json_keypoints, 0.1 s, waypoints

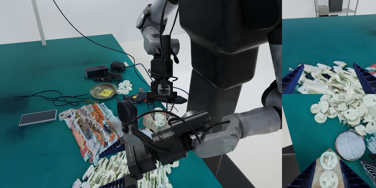R 174 -10 68, 17 50 -85, 95 -32 0, 51. L 442 210 125, 95 -16 -28, -17 -99 1, 103. Camera 465 609 611, -27 -80 -53, -95 32 0
{"right": {"points": [153.5, -70.6, 169.6, 140.2, 1.1, 67.9, 207.3, -21.6, 67.8]}, "left": {"points": [328.5, 229.2, 158.8, 431.8, 148.9, 126.0, 452.2, 270.6, 124.3]}}

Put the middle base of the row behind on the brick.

{"right": {"points": [109.9, -165.4, 199.5, 101.9, -80.7, 107.8, 168.9, -103.9, 108.0]}}
